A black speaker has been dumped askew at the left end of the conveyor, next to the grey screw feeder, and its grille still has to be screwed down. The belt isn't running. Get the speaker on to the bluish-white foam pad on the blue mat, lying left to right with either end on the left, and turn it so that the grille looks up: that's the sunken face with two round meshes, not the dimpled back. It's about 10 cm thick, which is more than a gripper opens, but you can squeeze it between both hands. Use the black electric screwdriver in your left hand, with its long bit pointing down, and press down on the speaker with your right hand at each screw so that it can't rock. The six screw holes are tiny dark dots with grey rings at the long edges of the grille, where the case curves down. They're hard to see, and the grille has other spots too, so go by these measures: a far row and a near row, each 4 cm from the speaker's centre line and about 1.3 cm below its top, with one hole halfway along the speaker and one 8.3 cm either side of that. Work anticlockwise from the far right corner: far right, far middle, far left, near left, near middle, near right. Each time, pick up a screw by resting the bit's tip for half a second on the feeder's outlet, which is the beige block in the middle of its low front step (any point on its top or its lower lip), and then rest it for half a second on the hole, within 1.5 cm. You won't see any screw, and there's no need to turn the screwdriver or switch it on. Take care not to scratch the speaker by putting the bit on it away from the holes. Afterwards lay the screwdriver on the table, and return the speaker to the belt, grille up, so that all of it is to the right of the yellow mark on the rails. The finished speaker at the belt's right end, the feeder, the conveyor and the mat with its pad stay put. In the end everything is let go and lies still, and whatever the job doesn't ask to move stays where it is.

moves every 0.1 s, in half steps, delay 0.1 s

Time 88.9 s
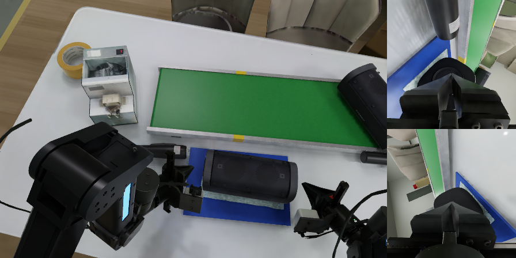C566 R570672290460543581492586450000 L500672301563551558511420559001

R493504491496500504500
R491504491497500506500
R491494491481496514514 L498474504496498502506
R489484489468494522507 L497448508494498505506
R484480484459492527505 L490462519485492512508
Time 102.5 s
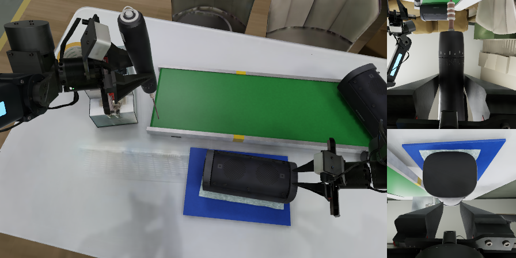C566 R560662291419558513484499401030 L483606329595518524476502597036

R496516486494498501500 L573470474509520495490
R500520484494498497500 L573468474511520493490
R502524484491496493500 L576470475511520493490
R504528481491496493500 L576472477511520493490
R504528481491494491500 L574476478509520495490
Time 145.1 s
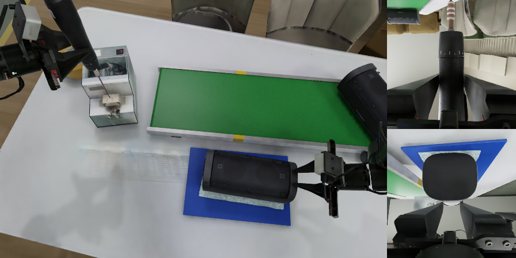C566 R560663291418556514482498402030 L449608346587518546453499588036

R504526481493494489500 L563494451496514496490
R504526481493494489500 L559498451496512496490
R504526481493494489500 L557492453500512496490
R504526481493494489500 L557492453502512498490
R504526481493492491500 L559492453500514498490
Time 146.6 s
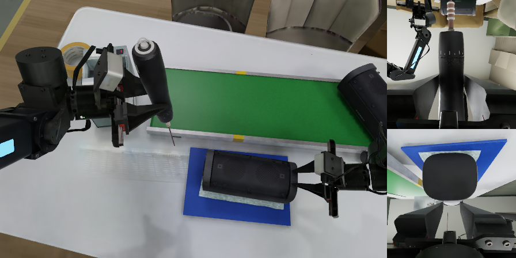C566 R560663291418556514482499402030 L491606312598513514485507599036

R504526481491494491500 L554496464500506500490
R504526481491494491500 L554496464500506498490
R504526481491494491500 L554496464500506498490
R504526481493494489500 L534496480
R504526481493494489500 L528496485502498500490
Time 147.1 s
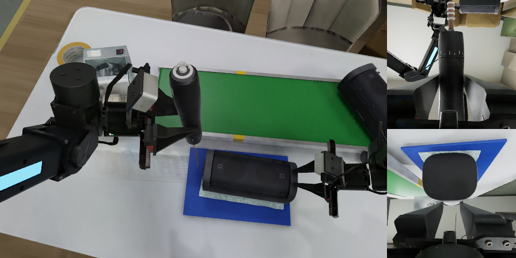C566 R560663291418555514482498402030 L504606301599511503496509599036

R504526481493494489500 L531498486502498500490
R504526481493494489500 L534498482502500500490
R504526481493492491500 L521496492
R504526481491492491500 L514504498504494502490
R504526481491494491500 L514508500506494503490
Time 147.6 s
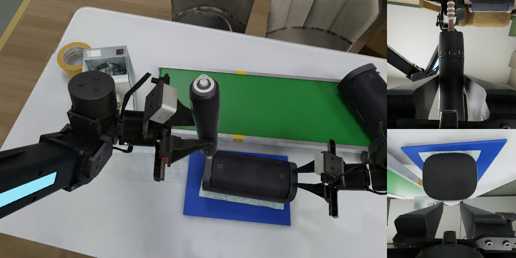C566 R560663291418555514482498402030 L510606296599510498501510600036

R504526481493494489500 L516510498506494503490
R504526481493494489500 L514510498506494503490
R504526481493494489500 L510512503506494503490
R504526481493494489500 L509512505508494503490
R504526481493494489500 L509514505509494505490
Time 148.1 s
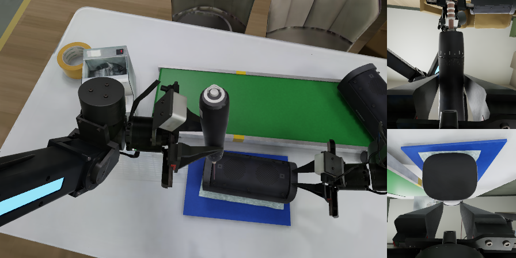C566 R560663291418555514482499402030 L513608294599512498502508600036

R504526481493494489500 L508514503509494505490
R504526481493494489500 L505510506504494504490
R504526481493494491500 L501506508504494502490
R504526481493492491500 L499504508502492502490
R504526481491494491500 L499502508504492502490
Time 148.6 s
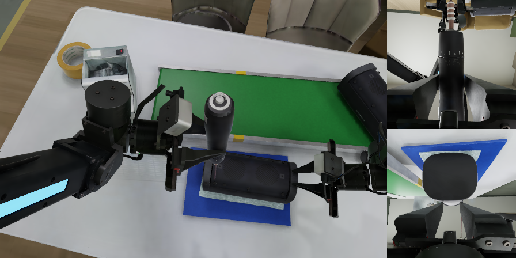C566 R560663291418556514482499402030 L514610293599514497502505600036

R504526481491494489500 L501500510504492502490
R504526481491494489500 L501498510504494502490
R504526481493494489500 L501498510504494500490
R504526481493494489500 L501498508504494500490
R504526481493494489500 L501496508504494500490
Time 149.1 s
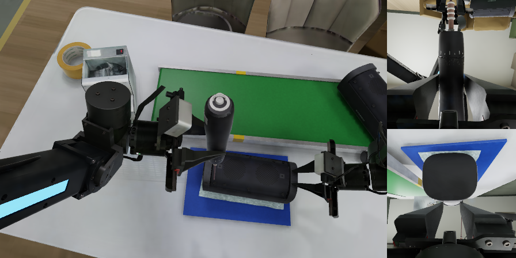C566 R560663291418556514482499402030 L514610293599514498501505600036

R504526481493492491500 L501498508502494502490
R504526481493492491500 L501500508502494502490
R504526481491494489500 L501498508502494502490
R504526481491494489500 L501496508504494500490
R504526481493494489500 L501496508504494500490
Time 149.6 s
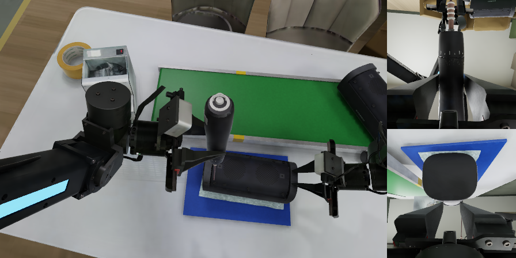C566 R560663291418555514482498402030 L514610293599514498501506600036

R504526481493494489500 L501496510504494500490
R504526481493494489500 L501498508504494500490
R504526481493494489500 L501498508504494502490
R504526481493494489500 L501498508504494502490
R504526481493494491500 L501500508502494502490
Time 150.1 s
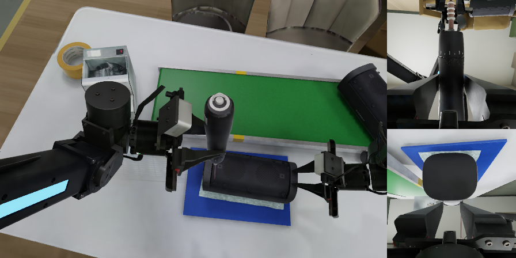C566 R560663291418556514482499402030 L514610293599514498501505600036

R504526481493492491500 L501496508504494500490
R504526481491494491500 L501496508504494500490
R504526481491494489500 L501496508504494500490
R504526481491494489500 L501498508502494500490
R504526481493494489500 L501498508502494502490
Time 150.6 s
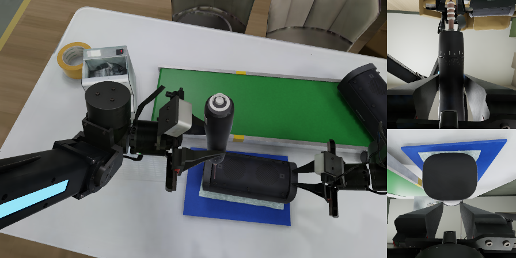C566 R560663291418555514482498402030 L514610293599514498501505600036

R504526481493494489500 L501498508504494502490
R504526481493494489500 L501498508502494502490
R504526481493492491500 L501496508504494500490
R504526481493492491500 L501496508504494500490
R504526481491494491500 L506504503508494503490
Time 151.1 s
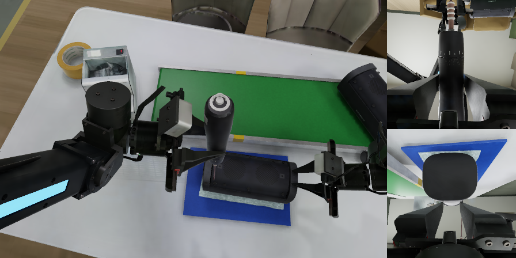C566 R560663291418556514482498402030 L514610293599514498501506600036

R504526481491494489500 L512514499511496505490
R504526481493494489500 L515522494511496507490
R504526481493494489500 L516526496511494507490
R504526481493494489500 L508528499507492509490
R504526481493494489500 L504526502503492510490
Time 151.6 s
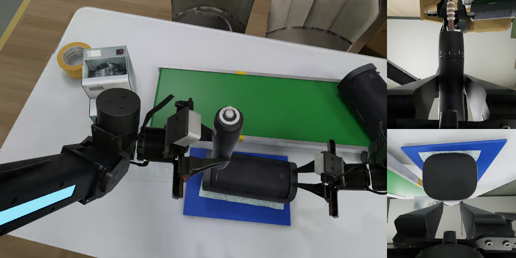C566 R560663291418556514482499402030 L517614290598518498502501600036

R504526481493494489500 L499522506501492508490
R504526481493494491500 L499520506499492506490
R504526481493492491500 L499518506498492504490
R504526481491494491500 L499514506498494504490
R504526481491494489500 L499510506500494504490
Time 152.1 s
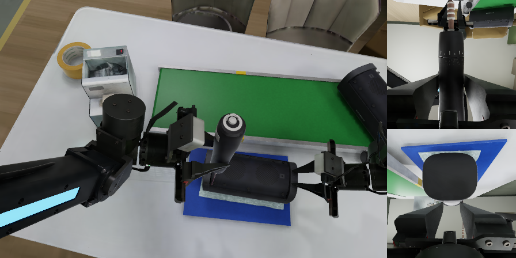C566 R560663291418556514482498402030 L517618290598522499500503600036

R504526481491494489500 L499508506500494502490
R504526481493494489500 L499502508502494502490
R504526481493494489500 L501498508504496500490
R504526481493494489500 L499476510507496495490
R504526481493494491500 L500456514513498488490
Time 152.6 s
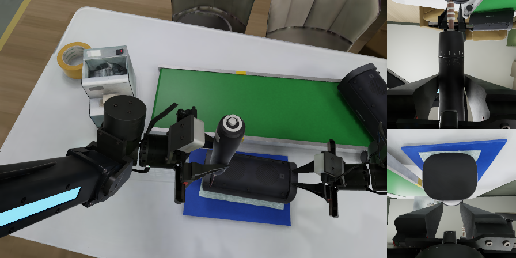C566 R560663291418556514482499402030 L516619290597523499500504600036

R504526481493494491500 L490434521511496491490
R504526481493494491500 L481424524509494493490
R504526481491494491500 L461442531506490497490
R504526481491494491500 L448470536502488500490
R504526481491494489500 L438490543500486500490
